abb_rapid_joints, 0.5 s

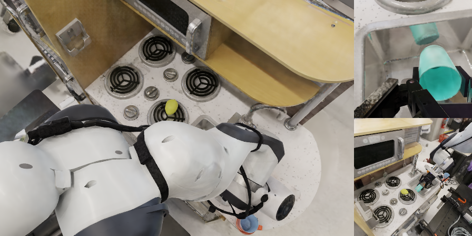R joints -20 80 -10 -73 63 113 26, 570 -124 44, 9 75 -66, 99 -11 0, 48. Camera 332 -240 960, 26 26 -93, 70 -71 0
MoveAbsJ [-19.7,80.1,-10.2,-72.5,62.6,112.6,26.3], vmax, fine, tool0;
g_MoveTo 48.5;

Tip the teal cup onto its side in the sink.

MoveAbsJ [-19.4,80.0,-10.6,-72.5,61.7,112.6,26.8], vmax, fine, tool0;
g_MoveTo 8.1;
